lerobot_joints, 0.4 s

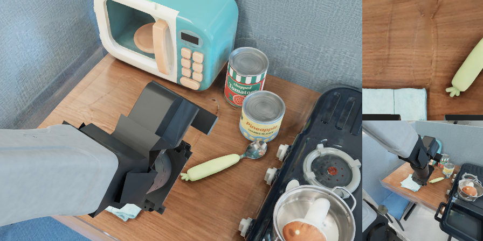R joints -6 82 32 -8 -12 0, 278 4 18, 53 15 -83, -1 -98 -18, 7. Camera 44 -185 588, 52 29 -80, 49 -87 0
{"j1.pos": -6.3, "j2.pos": 82.0, "j3.pos": 32.2, "j4.pos": -8.5, "j5.pos": -11.7, "j6.pos": 0.2, "grip.pos": 10}

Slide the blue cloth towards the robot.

{"j1.pos": -6.2, "j2.pos": 81.7, "j3.pos": 32.4, "j4.pos": -8.5, "j5.pos": -11.2, "j6.pos": 0.4, "grip.pos": 28}
